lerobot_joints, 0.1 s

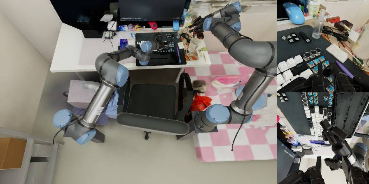R joints -90 -112 -90 -58 140 94, 651 -405 278, 11 77 -63, -99 6 -11, 36. L joints -126 -156 -57 3 78 -11, 690 -264 95, 56 -67 -49, -64 -72 26, 16. Camera -249 6 1101, 42 0 -91, -3 -100 -1
{"right_j1.pos": -90.2, "right_j2.pos": -112.2, "right_j3.pos": -89.8, "right_j4.pos": -58.1, "right_j5.pos": 140.0, "right_j6.pos": 94.0, "right_grip.pos": 41, "left_j1.pos": -126.2, "left_j2.pos": -156.0, "left_j3.pos": -56.8, "left_j4.pos": 3.0, "left_j5.pos": 77.8, "left_j6.pos": -11.1, "left_grip.pos": 18}

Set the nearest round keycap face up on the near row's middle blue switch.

{"right_j1.pos": -90.2, "right_j2.pos": -112.2, "right_j3.pos": -89.8, "right_j4.pos": -58.1, "right_j5.pos": 140.0, "right_j6.pos": 94.0, "right_grip.pos": 41, "left_j1.pos": -127.4, "left_j2.pos": -156.4, "left_j3.pos": -54.6, "left_j4.pos": -4.1, "left_j5.pos": 81.2, "left_j6.pos": 1.6, "left_grip.pos": 0}
